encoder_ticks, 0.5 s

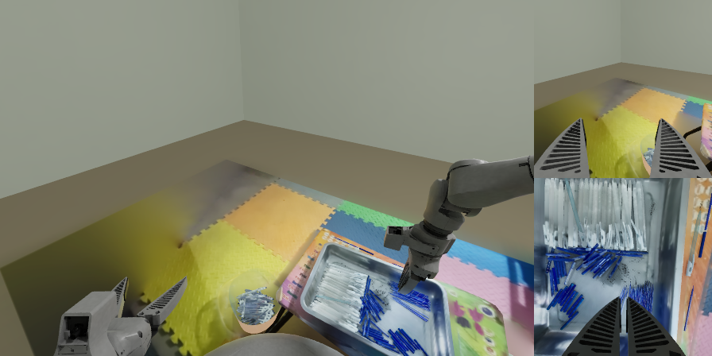R joints 72 -60 -155 -103 55 -41 33, 432 -390 68, 0 1 -100, 89 -46 0, 9. L joints 126 -18 -6 -163 5 16 -19, 336 271 231, 93 3 -35, 3 -100 -1, 119. Base. Camera 35 25 677, 87 0 -50, 0 -100 1
2864,1370,286,875,2677,1577,2422,9,3479,1838,1975,188,2108,2235,1836,119,0,0,2048

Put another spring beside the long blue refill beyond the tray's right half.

2865,1350,280,798,2687,1546,2364,9,3479,1838,1975,188,2108,2235,1836,119,0,0,2048
